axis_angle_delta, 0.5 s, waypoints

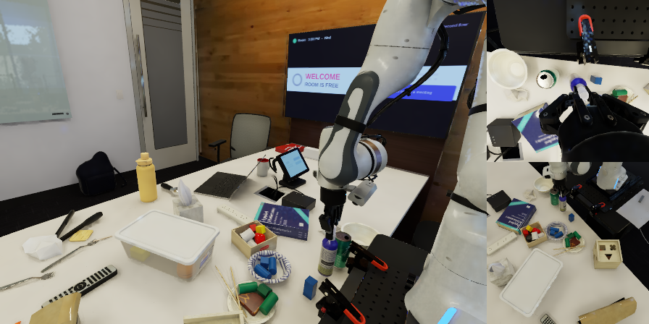R 287 -124 180, -11 0 -99, 1 100 0, 24. Camera 92 549 642, 61 -72 -34, -76 -65 3

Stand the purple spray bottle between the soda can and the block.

position: -0.2 0.0 -2.2; rotation: -0.69 -0.08 0.71 0.1; gripper: 0.0
